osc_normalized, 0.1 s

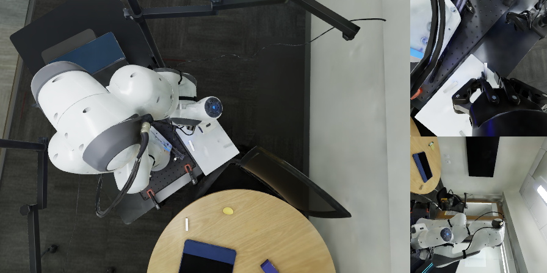R -58 241 54, -26 -21 -94, -65 76 1, 33. Camera 162 189 1067, -10 6 -99, 57 82 -1

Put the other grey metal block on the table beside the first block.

[0.000, 0.000, 0.000, 0.000, 0.000, 0.000, 0.25]
